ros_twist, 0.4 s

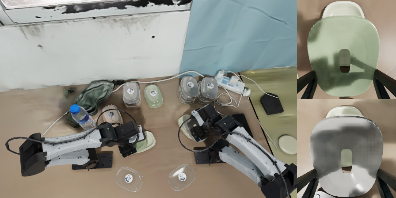R 124 -238 83, 26 14 -96, 48 -88 1, 88. L 73 114 74, 9 -26 -96, -95 -32 0, 88. Camera -151 24 973, 46 -1 -89, -4 -100 -1

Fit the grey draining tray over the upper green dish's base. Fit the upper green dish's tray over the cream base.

right_twist: {linear: {x: -0.002, y: 0.000, z: 0.001}, angular: {x: 0.00, y: 0.00, z: 0.00}}
right_gripper: {position: 0.083}
left_twist: {linear: {x: 0.001, y: 0.000, z: 0.000}, angular: {x: 0.00, y: 0.00, z: -0.01}}
left_gripper: {position: 0.082}
